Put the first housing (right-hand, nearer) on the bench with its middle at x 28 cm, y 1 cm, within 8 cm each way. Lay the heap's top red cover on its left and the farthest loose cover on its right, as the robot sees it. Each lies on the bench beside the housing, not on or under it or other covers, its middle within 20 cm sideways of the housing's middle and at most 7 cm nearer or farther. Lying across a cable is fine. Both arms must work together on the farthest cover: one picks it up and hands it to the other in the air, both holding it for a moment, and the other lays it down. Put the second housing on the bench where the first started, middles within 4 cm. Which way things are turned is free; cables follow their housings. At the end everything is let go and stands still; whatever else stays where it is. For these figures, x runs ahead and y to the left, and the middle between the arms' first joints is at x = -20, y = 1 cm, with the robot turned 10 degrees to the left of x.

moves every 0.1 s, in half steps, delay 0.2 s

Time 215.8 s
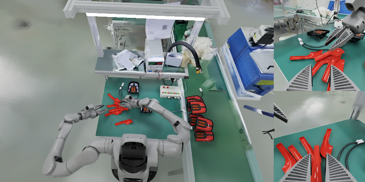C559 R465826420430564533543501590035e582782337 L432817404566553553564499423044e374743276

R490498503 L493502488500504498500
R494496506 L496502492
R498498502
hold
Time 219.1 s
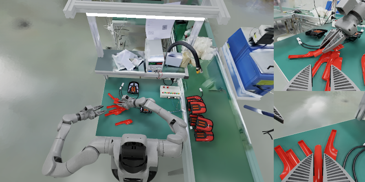C559 R458829421430565531542501591021e576782339 L431817402567553552562499421044e374743275

R498494502e496504494
hold
hold
hold
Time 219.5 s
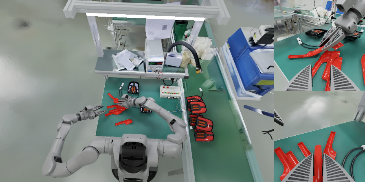C559 R458827422430564531542501591021e575782340 L431817402567553552562499421044e374743275

hold
R506502500502504500490
R510502499502508500490
R526504500500520500490
R536504500498528500490
R535510488496532502490
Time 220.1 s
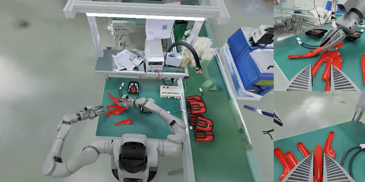C559 R460827422432564536546500589021e574784337 L431817402567553552562499421044e374743275

R537510486496532502490
R537512482496534502490
R539510484498536500490
R535512482496536502490e462528436
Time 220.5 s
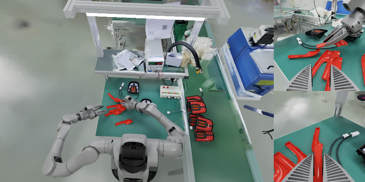C559 R469827424442564551566499575021e570791326 L431817402567553552562499421044e374743275

R533510484496534502490e465520444
R542504496498536502490
R540504492498536502490
R537506490498536502490
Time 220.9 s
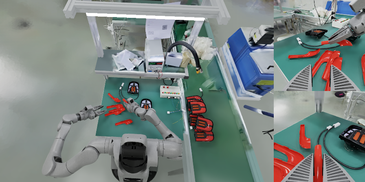C559 R479828423458564565584499555021e561796313 L431817402567553552562499421044e374743276

R540506494498536502490
R536506494498534502490
R534508496498532502490
R518508497500518502490
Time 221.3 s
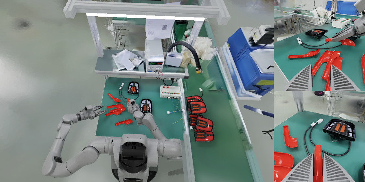C559 R488828423476564573595500532021e550798302 L431817402567553552562499421044e374743276

R510516495500510502490
R512522499500508500490e480498473
R510520497498506500490e472496474
R498520494
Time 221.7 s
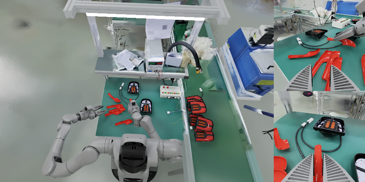C559 R492830423484563576598500520021e545798296 L431817402567553552562499421044e374743276

R500518496
R502516500
R502516500
R502514500e489498487
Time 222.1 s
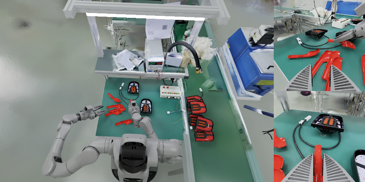C559 R492833422485564575598501518021e543798293 L431817402567553552562499421044e374743276

R500514500e485496485
R498516494
R500510498500500500514
R502504500500502500511
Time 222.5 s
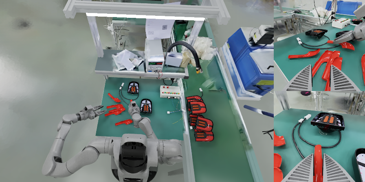C559 R492835423485564575598501518021e542798291 L431817402567553552562499421044e374743276

R500502500500500500511
hold
hold
hold
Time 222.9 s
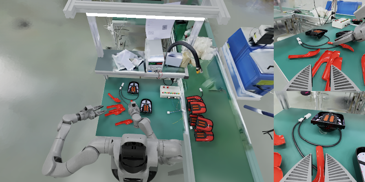C559 R492836422485564575598501518031e542798290 L431817402567553552562499421044e374743276

hold
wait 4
R502492498
R502482496
R496468492
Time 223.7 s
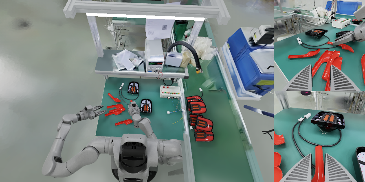C559 R492836422485564576598501518031e542798290 L431817402567553552562499421044e374743276

R487462491500496500500
R470470498500488500500
R459478510500484500500
R441486521502478502500
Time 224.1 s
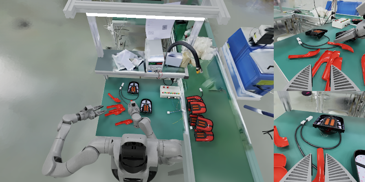C559 R491831421484564575598501520031e540797292 L431817402567553552562499421044e374743276

R431492526502474502500
R436496532502474500500
R436496532502474500500
R436496532502474500500
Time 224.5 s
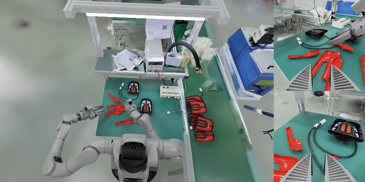C559 R479829424472564572594501535031e542797301 L431817402567553552562499421044e374743276

R436494534502476500500
R436492534504476502500
R436492534504474502500e531480578
R444494531502476500500e527476579
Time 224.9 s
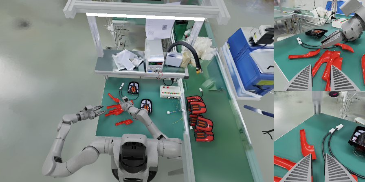C559 R465830429459563566585502552031e546796314 L431817402567553552562499421044e374743276

R456492535504482500500
R467492526502486500500
R475494519502490500500
R475494515502490500500
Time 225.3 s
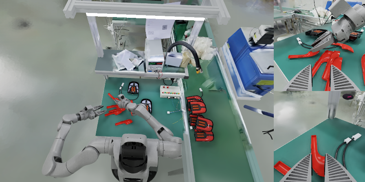C559 R454830434448562559576502565031e550792326 L431817402567553552562499421044e374743276

R477494513502492500500
R485494517502494500500
R485494511502494500500
R489494511
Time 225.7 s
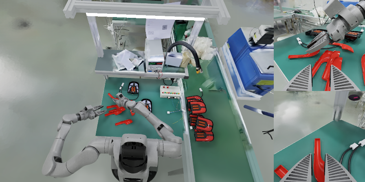C559 R449830436445562556572502570031e550790331 L431817402567553552562499421044e374743276

R488494509502496500500
R486494507e507490520
R488494509502496500500e507488520
R495494512502496500500
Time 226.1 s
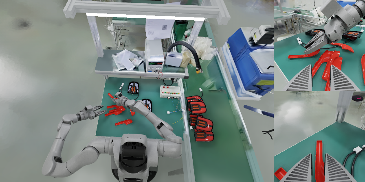C559 R446830437443562554569501572031e550788334 L431817402567553552562499421044e374743276

R496496506
R500496506
R500498502
hold
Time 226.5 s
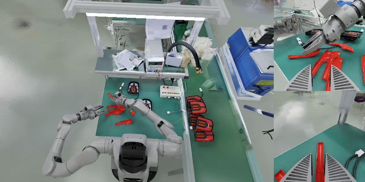C559 R445830438442561553568501573031e551787336 L431817402567553552562499421044e374743276

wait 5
R496502504
R494508508
R491520513498504500500
R485526515
R483530517500504500500
